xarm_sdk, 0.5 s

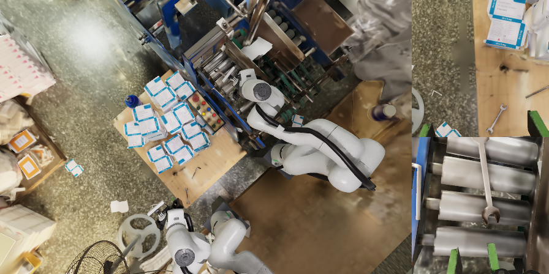R 495 -334 360, 33 -17 -93, 14 -96 23, 30. L 350 361 405, 46 1 -89, -3 -100 -3, 88. Camera 380 50 1466, 5 -6 -100, -74 -68 0
right.set_servo_cartesian([495.3, -334.1, 360.1, 166.0, -17.2, 12.6])
right.set_gripper_position(287)
left.set_servo_cartesian([349.9, 360.9, 405.1, -178.0, -27.3, -2.6])
left.set_gripper_position(850)

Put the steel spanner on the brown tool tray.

right.set_servo_cartesian([541.0, -363.3, 315.0, 164.9, -16.6, 13.5])
